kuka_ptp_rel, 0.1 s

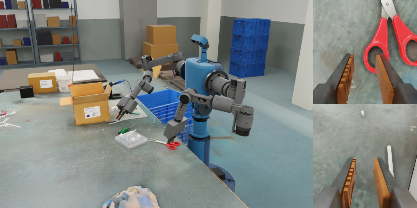R joints -17 71 -85 -144 -52 -121, 563 -115 49, 67 29 -69, 40 -91 0, 16. L joints -5 22 -115 -99 76 14, 366 331 52, 14 -28 -95, -88 -48 1, 21. Camera 942 1678 811, -32 -88 -34, -94 34 0

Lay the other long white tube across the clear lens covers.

R: PTP_REL {A1 -0.10, A2 -0.39, A3 -0.07, A4 0.01, A5 0.24, A6 -0.02}
R: GRIP(14.6)
L: GRIP(19.9)
